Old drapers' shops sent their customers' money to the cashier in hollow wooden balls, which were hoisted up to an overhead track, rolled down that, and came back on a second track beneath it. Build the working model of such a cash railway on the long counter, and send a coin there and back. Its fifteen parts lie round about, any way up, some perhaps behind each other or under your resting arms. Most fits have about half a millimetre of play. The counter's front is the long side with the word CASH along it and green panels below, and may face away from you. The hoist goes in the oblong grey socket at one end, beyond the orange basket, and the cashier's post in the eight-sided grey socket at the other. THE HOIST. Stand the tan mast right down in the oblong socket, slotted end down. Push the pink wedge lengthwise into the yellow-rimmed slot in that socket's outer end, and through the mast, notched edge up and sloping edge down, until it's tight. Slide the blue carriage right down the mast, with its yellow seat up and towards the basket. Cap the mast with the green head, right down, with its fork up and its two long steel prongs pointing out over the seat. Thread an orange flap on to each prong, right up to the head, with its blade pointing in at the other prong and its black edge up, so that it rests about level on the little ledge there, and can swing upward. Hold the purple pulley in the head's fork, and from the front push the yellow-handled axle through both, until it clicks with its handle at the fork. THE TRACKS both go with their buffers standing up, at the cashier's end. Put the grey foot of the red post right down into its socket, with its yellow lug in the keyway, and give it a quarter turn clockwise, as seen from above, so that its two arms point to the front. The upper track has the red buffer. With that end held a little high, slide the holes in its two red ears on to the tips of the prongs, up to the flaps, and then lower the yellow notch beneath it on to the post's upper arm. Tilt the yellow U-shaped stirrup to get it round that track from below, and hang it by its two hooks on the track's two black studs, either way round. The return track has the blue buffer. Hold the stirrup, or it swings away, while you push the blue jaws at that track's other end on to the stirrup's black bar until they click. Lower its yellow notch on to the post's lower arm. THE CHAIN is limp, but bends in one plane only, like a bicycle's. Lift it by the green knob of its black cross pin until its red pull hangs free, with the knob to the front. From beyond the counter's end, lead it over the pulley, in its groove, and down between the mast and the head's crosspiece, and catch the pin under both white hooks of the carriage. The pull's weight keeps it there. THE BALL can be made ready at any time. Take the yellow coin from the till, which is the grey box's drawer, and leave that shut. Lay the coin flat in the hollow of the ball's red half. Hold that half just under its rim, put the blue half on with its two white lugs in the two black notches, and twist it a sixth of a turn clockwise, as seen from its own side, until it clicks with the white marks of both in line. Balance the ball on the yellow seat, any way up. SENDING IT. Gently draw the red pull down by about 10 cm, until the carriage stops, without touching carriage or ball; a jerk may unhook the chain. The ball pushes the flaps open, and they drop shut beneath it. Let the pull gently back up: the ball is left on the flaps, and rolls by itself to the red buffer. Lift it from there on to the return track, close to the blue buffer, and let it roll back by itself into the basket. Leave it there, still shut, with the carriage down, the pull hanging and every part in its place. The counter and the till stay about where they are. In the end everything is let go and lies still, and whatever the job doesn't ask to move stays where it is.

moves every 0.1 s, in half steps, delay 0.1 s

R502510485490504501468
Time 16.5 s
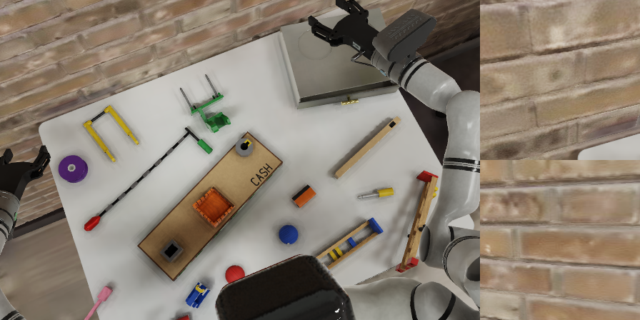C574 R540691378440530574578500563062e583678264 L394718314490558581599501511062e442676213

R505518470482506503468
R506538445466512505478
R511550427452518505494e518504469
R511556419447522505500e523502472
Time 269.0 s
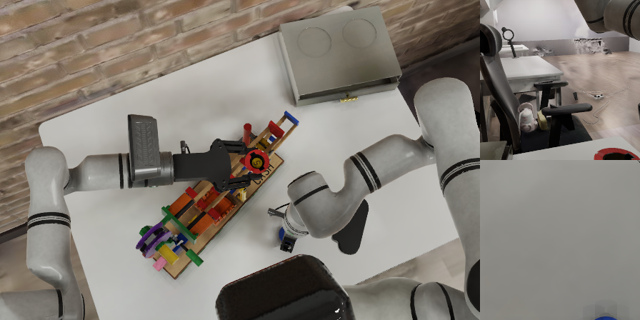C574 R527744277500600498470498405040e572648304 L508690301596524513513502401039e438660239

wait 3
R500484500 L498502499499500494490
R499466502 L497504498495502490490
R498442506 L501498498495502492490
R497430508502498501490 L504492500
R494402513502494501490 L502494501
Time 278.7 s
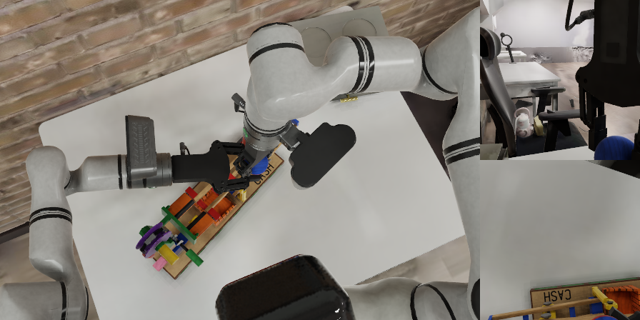C574 R508687301497600499429497430040e561615310 L508691300597520512512499401038e439659241

R500500500500506500490
R500500500500512500490
R500500500500500500490
R500500500500500500490
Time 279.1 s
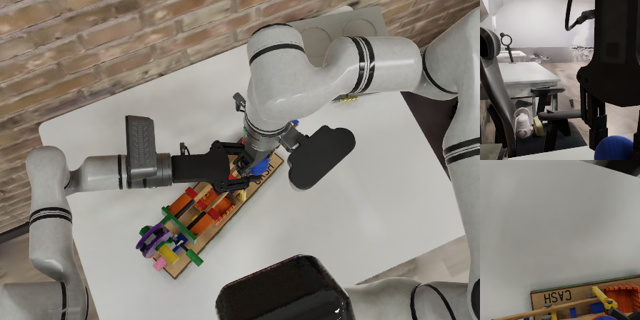C574 R508687300497600499426497433040e561615310 L508691300597520512512499401038e439659241

hold
hold
hold
R500496500500498500490
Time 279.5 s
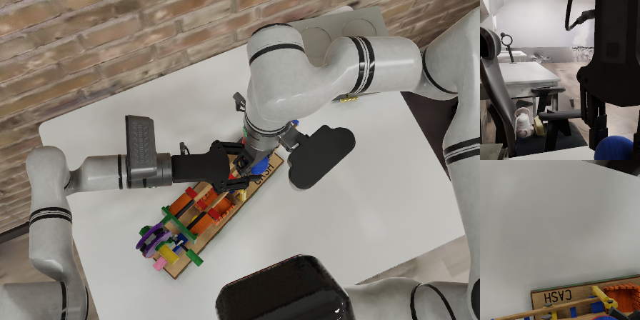C574 R508687301497600499426497433040e561615310 L508691300597520512512499401038e439659241

R500494500500494500490
R501492498
R501490498
R499492497
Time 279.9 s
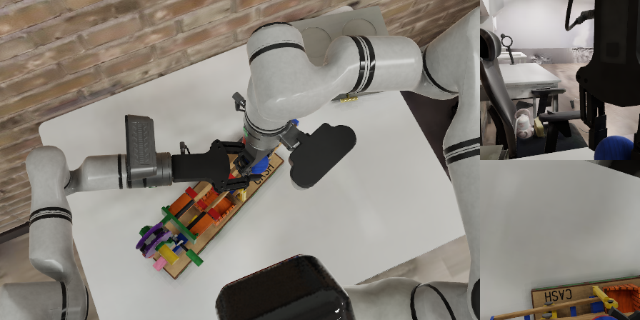C574 R508686301497600499427497431040e561614310 L508690301597520512512500401038e439659242

R499494497 L498506499
R499496497 L498506499
R498496499 L498506499
R498496499 L497506501
R499496497 L497506501
R499496497 L498506499
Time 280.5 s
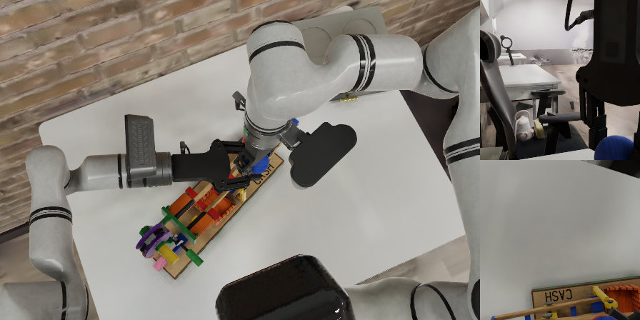C574 R508686301498600499427497431040e561614310 L508690301597519512512500401038e439659242

R498496499 L498506499
L497506501
L497506501
L498506499
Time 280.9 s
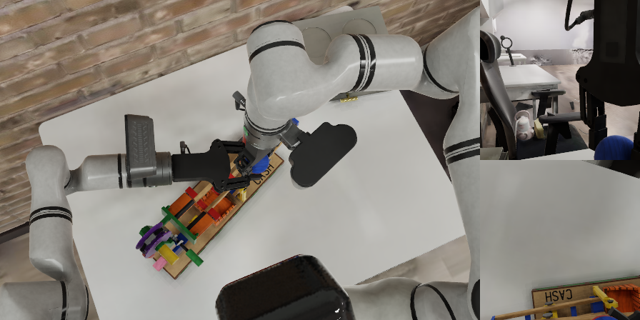C574 R508685301498600499427497431040e561614310 L508690301597519512512500401038e439659242

L498506499
L498506499
L497508501
L497508501
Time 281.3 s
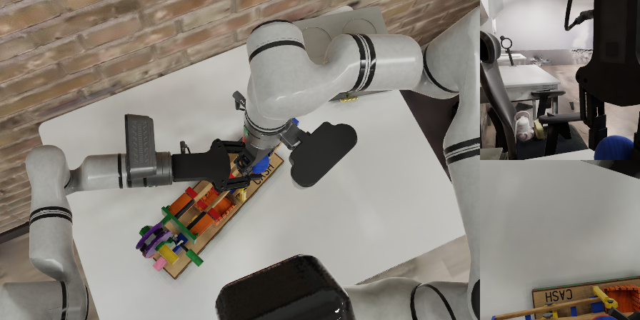C574 R508685301498600499428498431040e561614310 L508690301597519512512500401038e439659242

L497508501
L497508501
L497508501499500502514
L497508501499500502514
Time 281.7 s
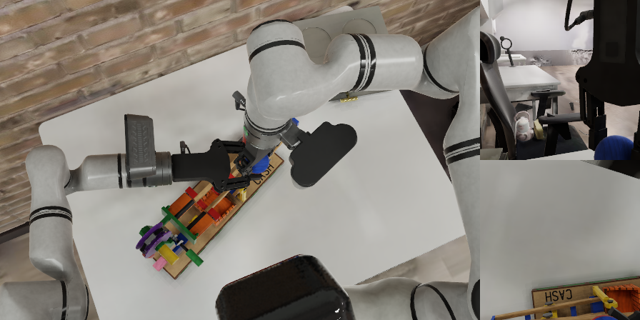C574 R508685301498600499428497431040e561614310 L508690301598519511512500401038e439659242

L497508501499498502512
R504502505 L499506497
R504502505 L499506494
R503502502 L499506494
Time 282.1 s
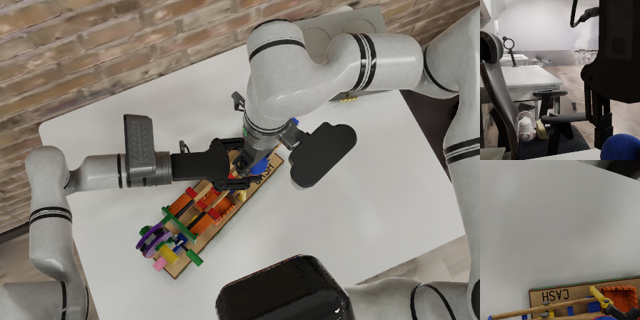C574 R507685300497600498428496431040e561614310 L508690301597519513513500401051e439659241

R503502502 L499508494
R503502502 L490502489
R503502502 L480496483
R503502502 L464496475
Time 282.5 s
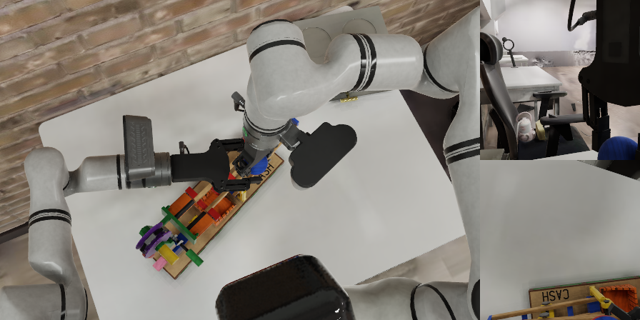C574 R507685300497600498428497431040e561614310 L508689300597519512513500401051e438659240

R503502502 L454498468
L450498466
L452494467
L459494474
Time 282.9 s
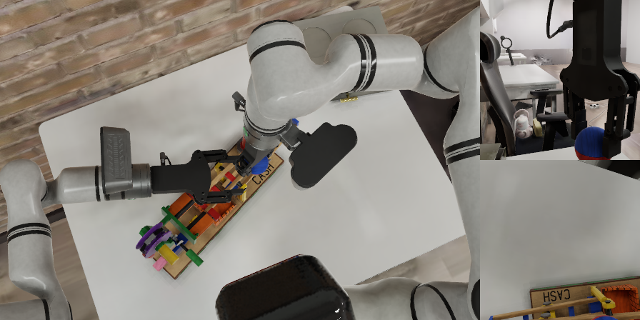C574 R508685300497600499428497431040e561614310 L499688294597520512512500401051e433660235

L466496479
L481498488
L492500495
hold
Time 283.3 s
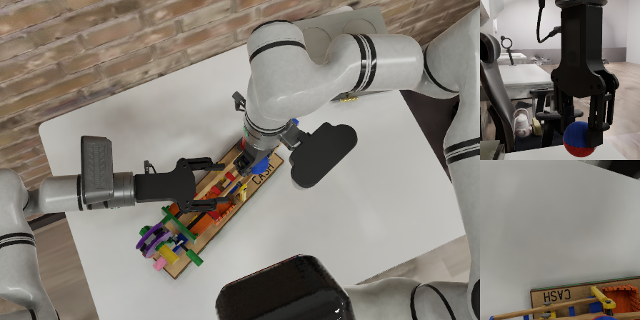C574 R508685300497600499428497431040e561614310 L494687291597520512513500401051e430660232

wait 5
R492486502500494504490 L493488500
R486474503501488510490 L487476499501498503500
R480474494494480517490 L464446496503496507500
R479482484489472521490 L445426494501494510500
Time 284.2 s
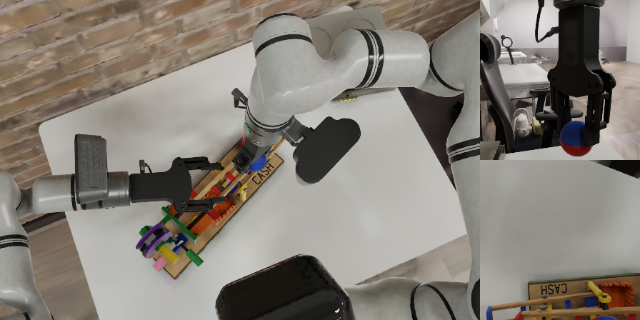C574 R506682300493600498433494426040e563614310 L492683291597521513513499401051e428659230

R489506469473474523490 L427418492501488517500
R497526456459474524490 L419422489502484523500
R517548447451486526490 L424448492503482528500
R527560439448496526490 L437470495502480530500
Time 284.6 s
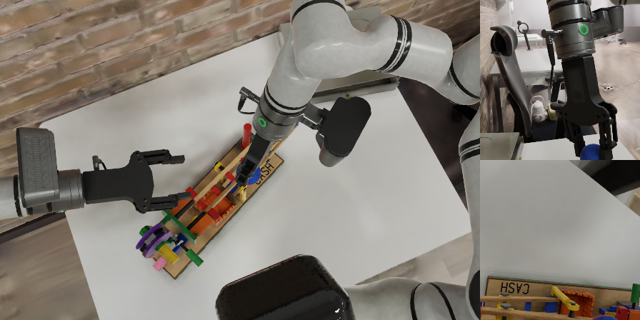C574 R505684294479594475452467418040e573622310 L479667289592532521522501402051e418652223

R537562445459504524490 L465490504501484524500
R534556453472512525490 L486502510502486520500
R532552461490514527490 L497508508500492512500
R532550468501518529490 L495506504501498506500
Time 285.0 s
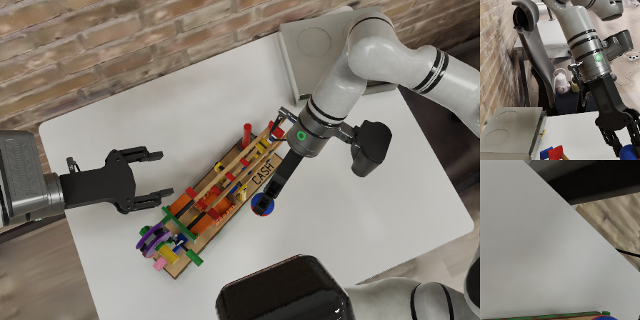C574 R512696284462581455460441430040e592641302 L473663289584544530531506405051e413647217

R521542478514516530490e601566396 L495506504
R517540485522516528490e587558385 L498504503
R503530488528514530490 L499504502
R500528493531514529490 L499504502
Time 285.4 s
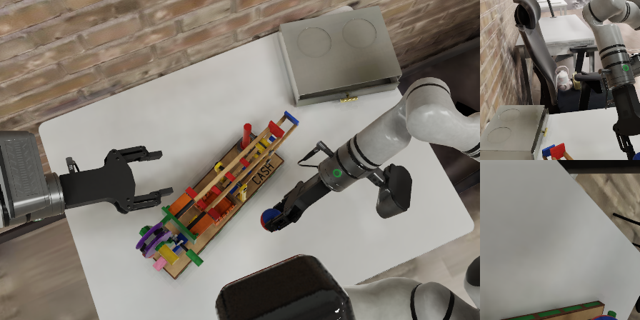C574 R516705279442575469466443425040e611653282 L473664289584545531531507405051e413647216

R489524495537510531490 L499504502
R483526494540510530490 L499504502
R471522498543508532490 L499504502
R462520500545508533490 L499504502
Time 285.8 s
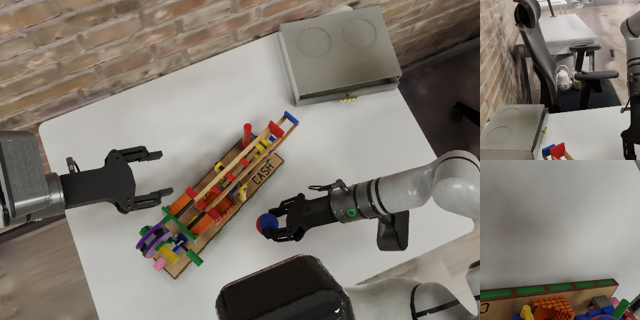C574 R514711277425566492475461412040e618660253 L473664289584545531531507405051e413647216

R454516502542508531490 L497504501
R450516504538508529490 L499502502
R437514505537506528490 L499502502
R429514507533506526490
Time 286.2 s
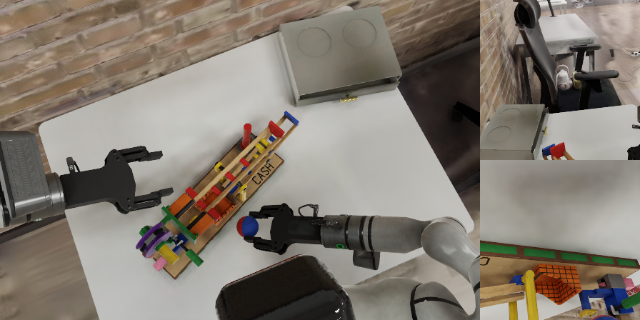C574 R504715276413548512480488403040e613663230 L473664289584545531531507405051e413647216

R436506507522504521490 L499504502
R451502507510504514490 L499504502
R473498505503502507490
R491496504
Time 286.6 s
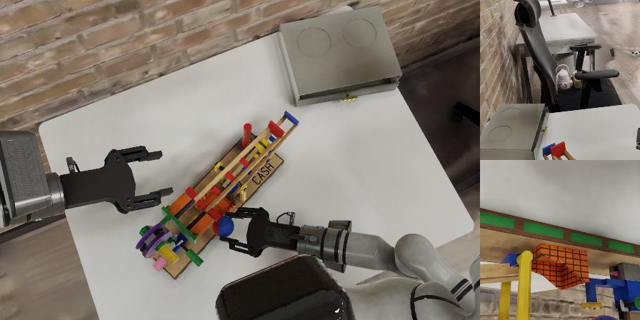C574 R493717277408535519479500402040e603668224 L473664290583546531531507405051e413647216

R500498504
R500500504
hold
hold
R500498504
R500498504
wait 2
R479502508
R460504510
R465500506
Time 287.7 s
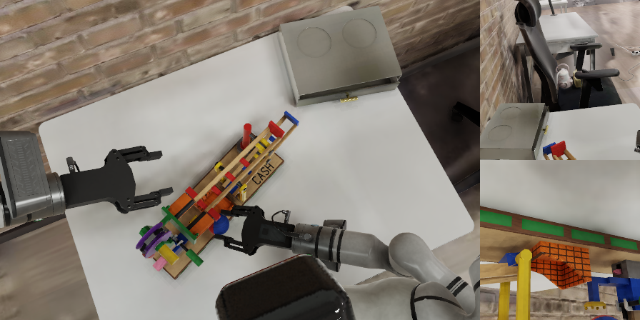C574 R490718278408535520479499402040e602670226 L473664290583546531532507405051e413647216

R472500506
R474504507e501510529
R472500506e504510535
R481502504
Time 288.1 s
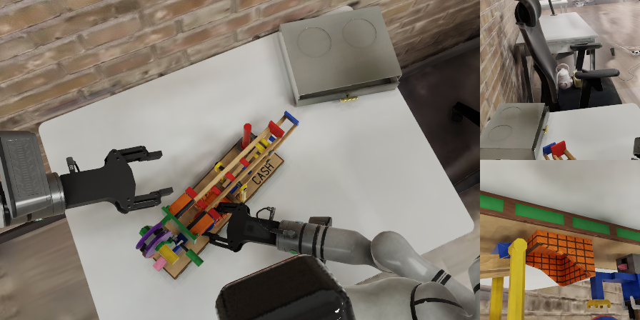C574 R484718280408534520479499402040e599672230 L473664290583546531532507405051e413647216

R489504502
R489504502
R489506502e502504523
R486506503e505504527
